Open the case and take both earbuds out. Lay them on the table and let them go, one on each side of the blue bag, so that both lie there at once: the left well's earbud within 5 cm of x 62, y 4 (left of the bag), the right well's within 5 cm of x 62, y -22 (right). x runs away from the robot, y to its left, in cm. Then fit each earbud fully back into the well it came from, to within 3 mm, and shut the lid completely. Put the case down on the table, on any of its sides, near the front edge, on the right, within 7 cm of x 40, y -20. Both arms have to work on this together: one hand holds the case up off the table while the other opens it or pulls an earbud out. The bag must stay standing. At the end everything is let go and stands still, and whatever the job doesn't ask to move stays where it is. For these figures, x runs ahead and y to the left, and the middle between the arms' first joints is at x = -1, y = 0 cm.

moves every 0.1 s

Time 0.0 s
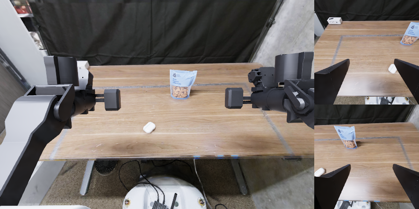C546 R571590346498565576600502501085 L446588345498562578600501502086

L505506501497498497500
L511512503494497494500
L523524506489493489500
L530533508485489487500
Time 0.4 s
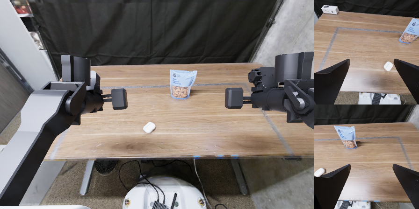C546 R571590346498565576600502501085 L452595346500571571599492509086

L538541509481484487500
L541544510480481488500
L542547511482479492500
L541547511483477496500
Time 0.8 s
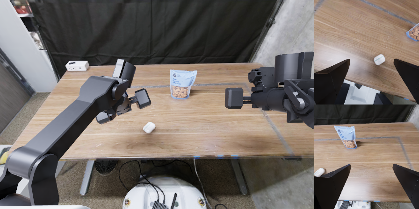C546 R571590346498565576600502501085 L469613350493587548591486538086

L542546511486476500496
L542546511488476502500
L537545511492477505500
L533544510494479506500
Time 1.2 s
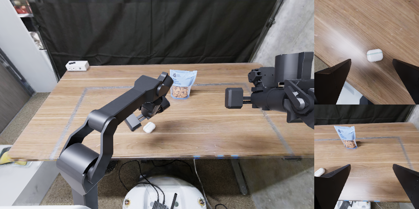C546 R571590346498565576600502501085 L484631353475592530574498567081

L523538509497485505500
L515533507499490504500
L506523505500496502500
L501515503
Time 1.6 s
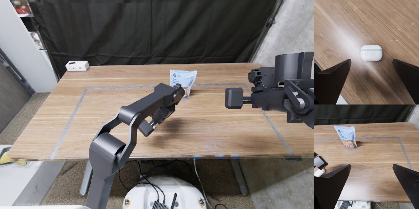C546 R571590346498565576600502501085 L489643355467591525566503575081

L499506502
L499502500
hold
hold
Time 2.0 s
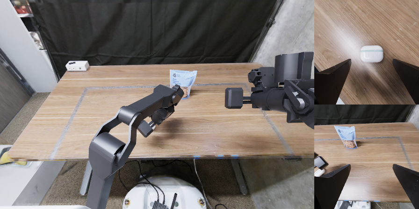C546 R571590346498565576600502501085 L489644356467591525566503575081

hold
L500502501
L500506502
L498512504
L496515505500499500500
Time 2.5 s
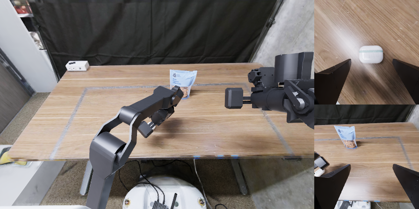C546 R571590346498565576600502501085 L489647357467591525566503575081

L496516505500499500496
L496516504
L497513504
L497512503
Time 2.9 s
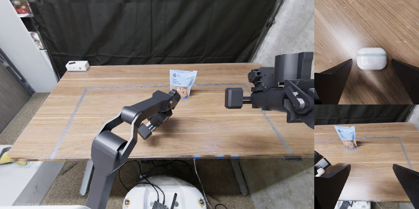C546 R571590346498565576600502501085 L487653358467591525565503576076

L498508502
L499506501
L499504501
hold
